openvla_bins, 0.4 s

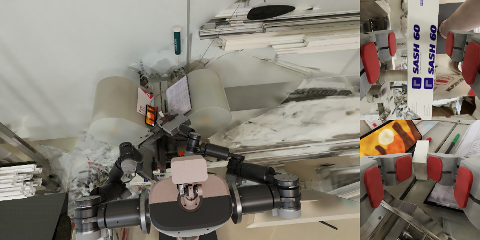R -116 -20 1467, -46 -24 85, 81 -50 30, 16. L -130 342 1354, 29 52 80, 1 84 -54, 85. Camera 1428, -3 -56 -83

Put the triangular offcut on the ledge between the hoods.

127 128 131 128 128 128 38 125 130 128 128 129 131 203
